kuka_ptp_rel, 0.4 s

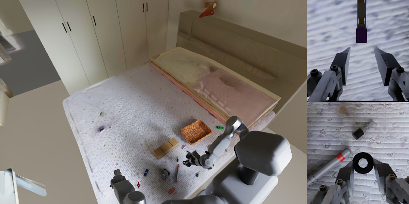R joints 1 52 -87 114 108 11 62, 362 -59 66, 48 13 -87, 17 -98 -5, 31. L joints -25 -38 106 -61 -96 26 14, 535 484 60, 26 -7 -96, -27 -96 0, 36. Camera 41 520 1495, 56 -40 -73, -58 -81 0

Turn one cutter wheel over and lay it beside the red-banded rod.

R: PTP_REL {A1 -2.28, A2 2.22, A3 -1.64, A4 -2.40, A5 -2.26, A6 1.81, A7 1.46}
R: GRIP(12.2)
L: PTP_REL {A1 -0.23, A2 -0.14, A3 0.52, A4 0.00, A5 -0.36, A6 -0.20, A7 0.02}
L: GRIP(35.9)
